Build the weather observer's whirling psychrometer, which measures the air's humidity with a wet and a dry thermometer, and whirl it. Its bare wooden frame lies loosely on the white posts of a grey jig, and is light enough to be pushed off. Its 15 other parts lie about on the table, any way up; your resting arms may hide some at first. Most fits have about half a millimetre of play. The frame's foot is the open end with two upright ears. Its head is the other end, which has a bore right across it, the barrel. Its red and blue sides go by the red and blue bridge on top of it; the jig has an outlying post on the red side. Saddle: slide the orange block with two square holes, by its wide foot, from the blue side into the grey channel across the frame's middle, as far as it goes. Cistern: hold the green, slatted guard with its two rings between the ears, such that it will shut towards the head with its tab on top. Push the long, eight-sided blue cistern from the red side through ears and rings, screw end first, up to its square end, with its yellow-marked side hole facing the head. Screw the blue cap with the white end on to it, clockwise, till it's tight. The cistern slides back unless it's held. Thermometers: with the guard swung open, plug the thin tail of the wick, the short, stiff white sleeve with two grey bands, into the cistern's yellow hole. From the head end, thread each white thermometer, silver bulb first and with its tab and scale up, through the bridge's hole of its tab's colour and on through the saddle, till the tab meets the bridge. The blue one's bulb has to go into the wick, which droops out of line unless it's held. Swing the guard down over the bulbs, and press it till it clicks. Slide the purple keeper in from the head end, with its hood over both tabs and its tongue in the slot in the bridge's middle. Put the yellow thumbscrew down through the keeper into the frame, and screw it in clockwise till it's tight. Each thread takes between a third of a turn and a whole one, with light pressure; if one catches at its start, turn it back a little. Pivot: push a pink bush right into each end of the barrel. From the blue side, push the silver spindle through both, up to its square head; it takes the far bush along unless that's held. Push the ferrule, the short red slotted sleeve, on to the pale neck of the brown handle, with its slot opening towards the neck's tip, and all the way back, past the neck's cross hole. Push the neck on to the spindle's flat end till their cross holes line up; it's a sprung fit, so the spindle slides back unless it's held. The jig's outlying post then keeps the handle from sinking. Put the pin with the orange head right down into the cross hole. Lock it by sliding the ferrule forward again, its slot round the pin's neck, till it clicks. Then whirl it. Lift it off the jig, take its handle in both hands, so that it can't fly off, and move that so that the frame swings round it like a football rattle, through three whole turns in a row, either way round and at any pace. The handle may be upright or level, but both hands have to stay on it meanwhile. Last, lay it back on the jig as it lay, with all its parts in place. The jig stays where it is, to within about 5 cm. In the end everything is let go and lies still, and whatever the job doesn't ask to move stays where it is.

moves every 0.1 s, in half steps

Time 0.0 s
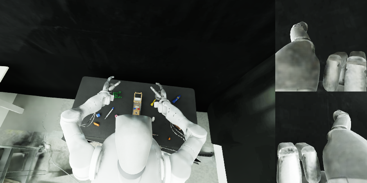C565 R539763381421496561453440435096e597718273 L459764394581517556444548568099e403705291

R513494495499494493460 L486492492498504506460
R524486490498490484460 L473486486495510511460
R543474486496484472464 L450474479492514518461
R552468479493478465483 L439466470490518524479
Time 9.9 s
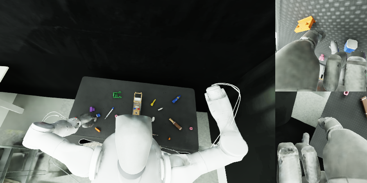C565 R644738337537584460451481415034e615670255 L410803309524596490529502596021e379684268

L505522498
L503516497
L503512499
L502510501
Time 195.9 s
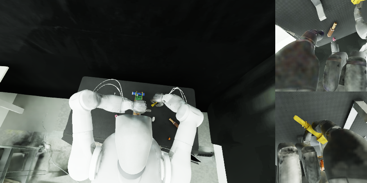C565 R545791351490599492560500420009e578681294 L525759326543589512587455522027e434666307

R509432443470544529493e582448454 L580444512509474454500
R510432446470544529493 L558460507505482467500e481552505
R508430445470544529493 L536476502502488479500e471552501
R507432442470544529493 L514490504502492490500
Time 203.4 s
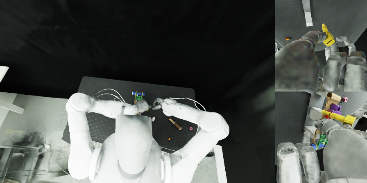C565 R537769336454586478460457419020e595665280 L520759330515596525573472563016e423675306

R451530512479536483500 L425492503489466541490e482474492
R462522508485528485500 L422492504489464541490
R481512505492514492500e444482529 L440496503493472532490
R493504501e456472516 L455504503494480524490
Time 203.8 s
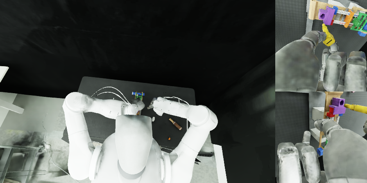C565 R531773338457587477444454431020e584664288 L506758330484597518560495580016e422671305

R498496504 L477514499496490514490
L496520500
Re483488504 L500514500
Re483488504 Le508490501
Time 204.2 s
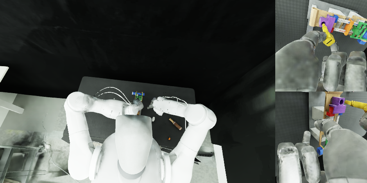C565 R531773338457587477444454431020e581662289 L504761330480597516558499581016e423671306

Le506490500
hold
hold
hold
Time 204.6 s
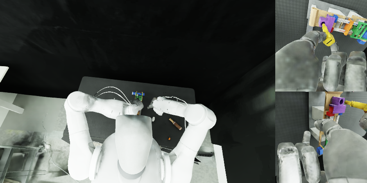C565 R531773338457588477444455431020e581661289 L504761330480597516558498581016e424669306

hold
hold
hold
hold
L502502501502500496490
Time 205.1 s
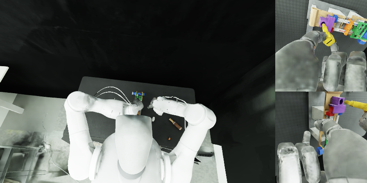C565 R531772338457587477444455431020e580661289 L504761330480597516558498581016e424669306

L504504502502502494490
hold
Le506492500
Le506492500
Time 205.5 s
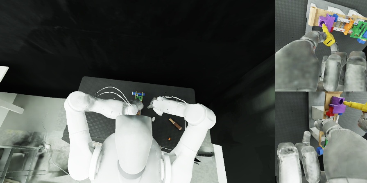C565 R531772338457587477444455431020e580661289 L504762331482597517559496581016e424669306

hold
hold
hold
hold
hold
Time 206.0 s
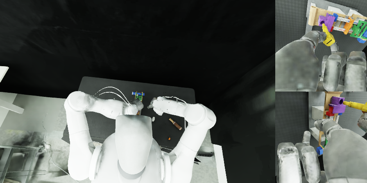C565 R531772338457587477444455431020e580661289 L504762331482597517559496581016e424669306

hold
hold
L501504498
L501508498502500501490
L500506500e521480502
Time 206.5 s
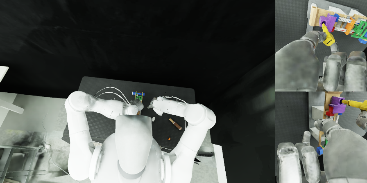C565 R531772338457587477444455431020e580661289 L504763330482597517559497580016e425669306

Le517480501
hold
hold
Le489512500
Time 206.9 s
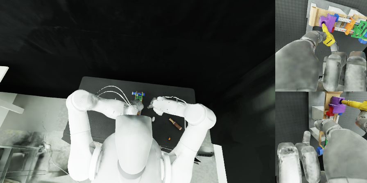C565 R531772338457587477444455431020e580661289 L505763330482597518559496580016e430663306

Le482520501
Le480522500
Le480522500
Le480524500
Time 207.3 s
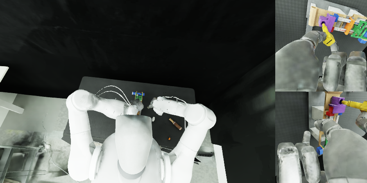C565 R531772338457587477444455431020e580661289 L505763330482597518559496580016e430662306

Le478526501
Le476528501
Le529472497
L497500501e532468496
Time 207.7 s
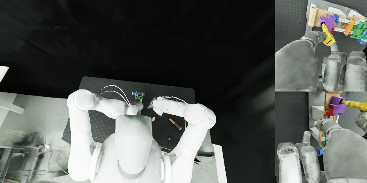C565 R531772338457587477444455431020e580661289 L504763331482597518559496581016e433660306

hold
hold
hold
hold
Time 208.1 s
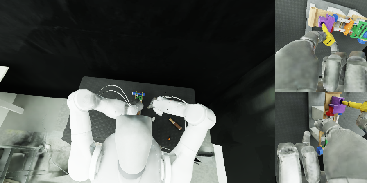C565 R531773338457587477444455431020e580661289 L504763331482597518559496581016e434659306

hold
hold
hold
hold
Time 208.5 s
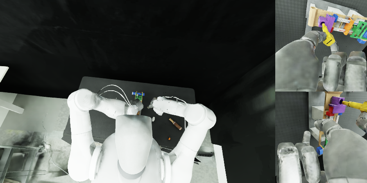C565 R531773338457587477444455431020e580661289 L504763331482597518559496581016e434659305

hold
L500506500
L500512500
L500514500
L500514500e530490500
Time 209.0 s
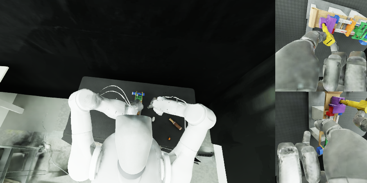C565 R531773338457587477444455431020e580661289 L504765330482597518559496581016e435659306

L500514500e538484498
L502512501
L500508500
hold
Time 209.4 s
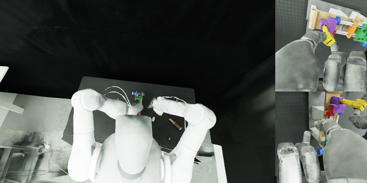C565 R531773338457587477444455431020e580661289 L504767330482597518559496581016e440658306

hold
hold
L501506503
L501512503
L500514500e524496499
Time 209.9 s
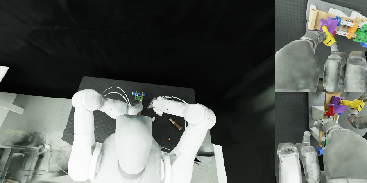C565 R531773338457587477444455431020e580661289 L504769330482597518559496581016e441659306

L500512500e529492499
L503512499
L501514498
L500508500
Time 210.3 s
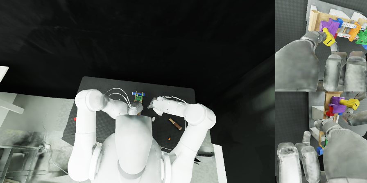C565 R531773338457587477444455431020e580661289 L504771330482597518559496581016e444659306

Le510496498
Le510494498
hold
hold
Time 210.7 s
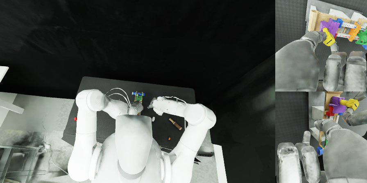C565 R531773338457587477444455431020e580661289 L504772330482597518559496581016e446658306

hold
L500506500
L500512500501500498490
L501514498
L500514500
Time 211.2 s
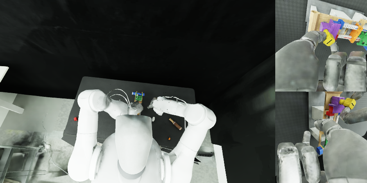C565 R531773338457587477444455431020e580661289 L505774330483597518559495581016e448659306

L500508500
Le510496498
hold
hold
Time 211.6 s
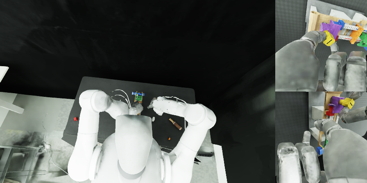C565 R531773338457587477444455431020e580661289 L505775330483597519559495581016e449659306

hold
hold
R499504513507496503519
R498506525514492508519
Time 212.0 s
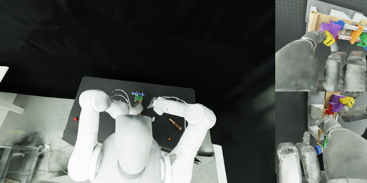C565 R530773340456587480446456428032e581662289 L505775330483597519559495581016e449659306

R498510540523488512510
R496512550528484516500e506530507
R494516560535480521500
R495518569541478522500
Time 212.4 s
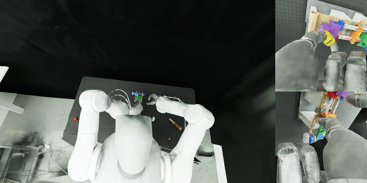C565 R529775352446584494462469413037e582671291 L505775330483597519559495581016e449659306

R495520569541478522500
R495520569540478523500
R495522563536480522500
R493522558533480518500
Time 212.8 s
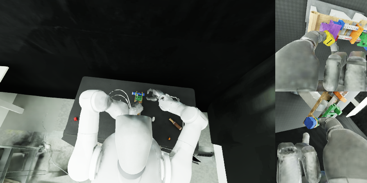C565 R528779368433573508480492402037e583686293 L505774330483597519559495581016e449659306

R484524532519488510500
R480528507505496504500
R486514503
R496504500
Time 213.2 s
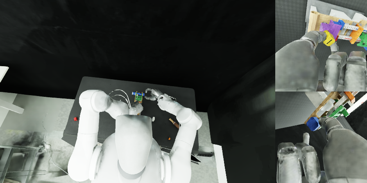C565 R525783370430571509484497401037e580695294 L505775330483597519559495581016e449659306

hold
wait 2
R493508501
R484516502
R480520500
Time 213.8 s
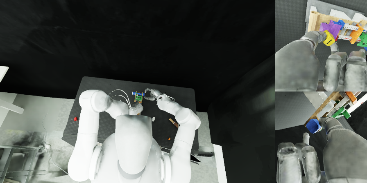C565 R523784371430570509484497401037e578697294 L505775330483597519559495581016e449659306

R482518501
R489510500
R496504500
hold
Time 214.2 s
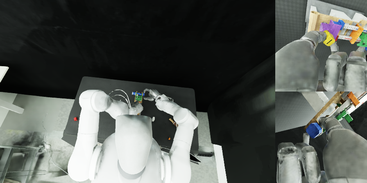C565 R521786371430570509484497401037e576698295 L505775330483597519559495581016e449659306

hold
hold
R497498501501500498491
R497498501501500498491
R497498501500500500492
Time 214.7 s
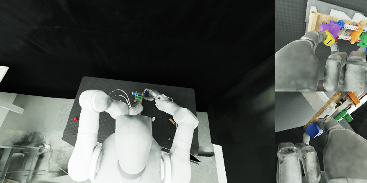C565 R521786371430571510484497401028e576698295 L505775330483597519559495581016e449659306

R497500501
R499500502500500500474
R500500500500500500476
R500500500500500500480
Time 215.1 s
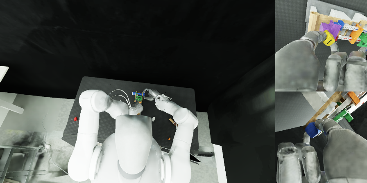C565 R520786371430571510484497401023e576698295 L505775330483597519559495581016e449659306

R500500500500500500480
R500500500500500500480
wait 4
L500500500500514500490
L500500500500526500490
L500502500500540500490
L500502500502550501490
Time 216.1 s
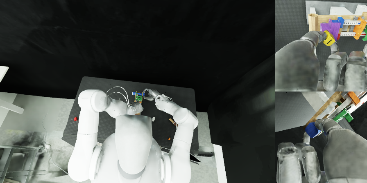C565 R520786371430571510484497401023e576698295 L505775330488597522576495564016e448658306

L500504500502552501490e468508504
L500506500500554500490e463514506
L497508501498554499490
L499506502500554500490
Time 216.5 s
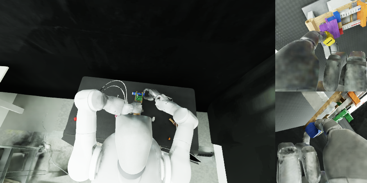C565 R521786371430571510484498401023e576698295 L505775330497597525594494533016e444659306

L497508501500554500490
L500500500500500500490
L500500500500500500490
L497500501500514500490
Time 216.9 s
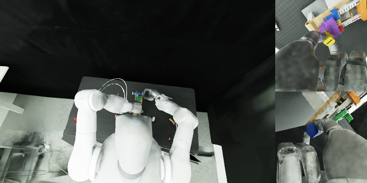C565 R521786371430571510484497401023e576698295 L505775330502597525598494517016e444659306

L498494499
hold
hold
hold
L500500500500514500490
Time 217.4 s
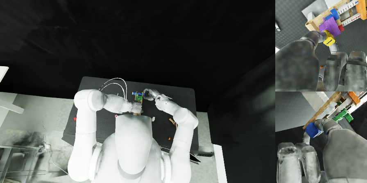C565 R521786371430571510484497401023e576698295 L505774330503597525599493514016e444658306

L500502500501528498490
L498502499501536498490
L499502497500540500490e487520505
L501504498500540500490e484526506
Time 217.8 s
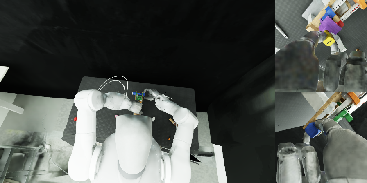C565 R521786371430571510484497401023e576698295 L505774330511597524599493486016e444661307

L498504499498540499490
L498504499498540499490
L500504500500540500490
L501502498500540500490e486534507
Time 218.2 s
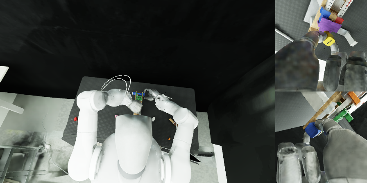C565 R521786371430571510484498401023e576698295 L505775330517597519590492457016e444665308

L501502498500540500490e482536506
L498502499500522500490
hold
hold
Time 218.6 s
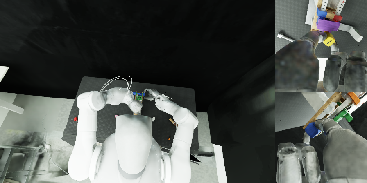C565 R521786371430571510484498401023e576698295 L505775330520597517584492446016e442669308

hold
L498498499500486500490
L496496500499472502490
L496496500498462499490
L497498501500458500490e467492497
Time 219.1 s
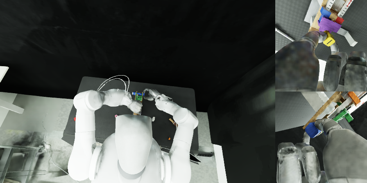C565 R521786371430571510484498401023e576698295 L505774330516597520592492462016e439667308

L500500500500460500490
L500500500500460500490
L500498500500478500490
hold
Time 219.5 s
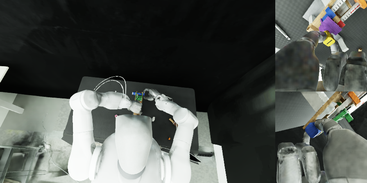C565 R521786371430571510484498401023e576698295 L505775330510597523599493486016e435666307

hold
hold
L500500500499490497490
L500500500499478497490
L500502500498474499490
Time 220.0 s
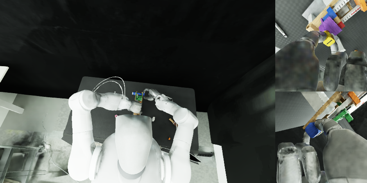C565 R521786371430571510484498401023e576698295 L505775330509597524600492496016e433665307

L500502500498474499490
L500502500498472499490
L500504500500472500490
L498504499500472500490
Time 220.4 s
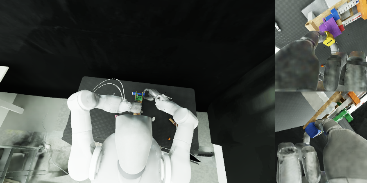C565 R521786371430571510484498401023e576698295 L505775330504597524598491517016e432666307

L497504501500472500490
L499502502500472500490
L500502500500472500490
L500500500500472500490
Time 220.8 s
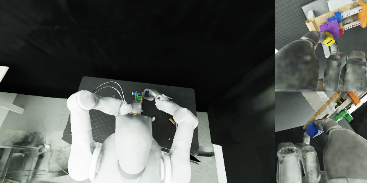C565 R521786371430571510484498401023e576698295 L505775330499597525593491537016e431666307

L500500500500472500490
L500500500500486500490
hold
hold
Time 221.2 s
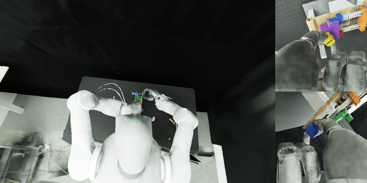C565 R521786371430571510484498401023e576698295 L505775330497597524589491545016e431667307

hold
L499502502500488500490
L501502503501476498490
L502502501501470498490
L500502500500468500490
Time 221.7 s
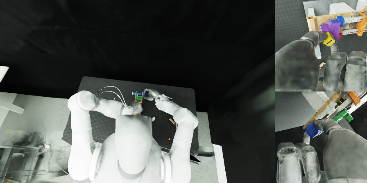C565 R521786371430571510484498401023e576698295 L505776330493597524580491560016e431669307

L500502500500466500490
L502502501500466500490
L502502501500468500490
L500502500500470500490e388676461
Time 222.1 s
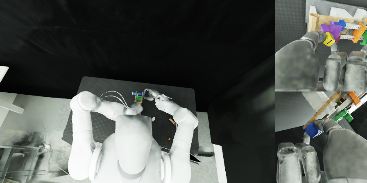C565 R521786371430571510484498401022e576698295 L506776330488597521564491576016e430675307

L500500500500482500490e389666460
R500500500500500500481 L478504510499486502490e433594468
R500500500500500500482 L484504506501494503490
R500500500500500500482 L495502502
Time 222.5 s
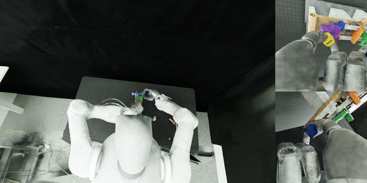C565 R520786371430571510484497401021e576698295 L506776330488597521559491580016e417693303

L495504502
L495502502
L495502502
L495502502
L495502502
L495502502
L495502502
L495502502
L495502502
L497502501500514500490
L499502502501528498490
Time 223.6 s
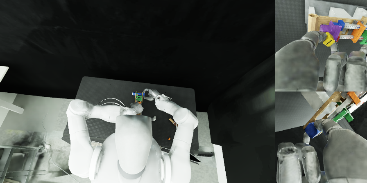C565 R520786371430571510484497401021e576698295 L506776330490597522565490575016e416692303

L499502502501540498490
L498502504500548500490
L498502504500552500490
L498502504502554501490
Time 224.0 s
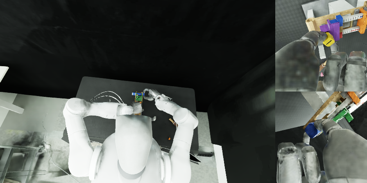C565 R520786371430571510484498401021e576698295 L506777330499597524588489547016e415687303

L498500504502554501490
L498500504502554501490
L500500504502554501490
L500502504502554501490
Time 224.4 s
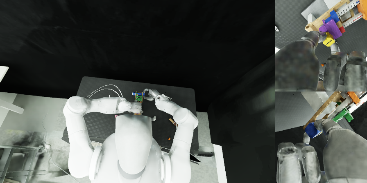C565 R520786371430571509484497401021e576698295 L506777330509597523599489507016e418683304

L500502504502556501490e545472517
L501502503500556500490e557470520
L500502504502554501490
L500502504503554499490
